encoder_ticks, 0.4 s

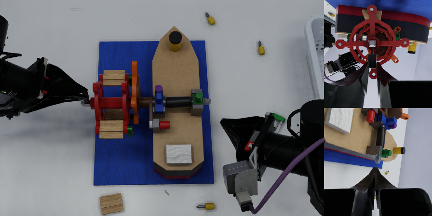R joints 20 57 29 -5 -43 -89, 256 -114 149, 34 85 -40, 54 18 83, 0. L joints 1 103 74 -65 45 -93, 313 162 141, -5 -72 -70, 99 4 -11, 12. Camera 4 4 860, 37 0 -93, 2 -100 1
2279,2696,2378,1986,1557,1039,0,2056,3220,2891,1305,2565,993,12

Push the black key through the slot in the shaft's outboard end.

2279,2696,2378,1986,1557,1039,0,2051,3229,2869,1337,2563,994,0
